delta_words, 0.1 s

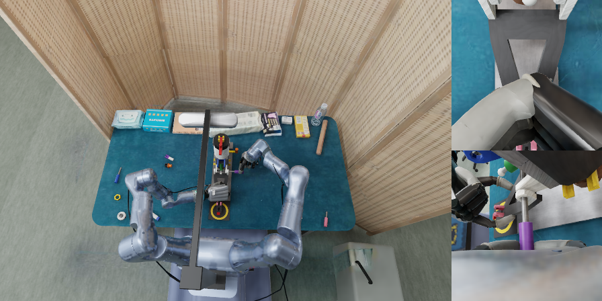R 74 1209 498, -54 66 -53, 8 67 74, 16, tips -8 104 113, -23 116 143, -29 85 92, -45 83 82, -60 78 70. L -29 1261 415, 5 91 41, 100 -2 -7, 56, tips -1 85 126, 15 131 146, 19 65 66, 34 65 59, 50 71 53. Camera 1322, 0 89 46, 100 0 0

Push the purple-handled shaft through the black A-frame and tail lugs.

R left 6 away 1 tipaway 1 ccw 1 tipleft 1 close 16t500500500i500499500 L right 3 near 1 ccw 2 close 45t500500500i500500500m500500500l500500500
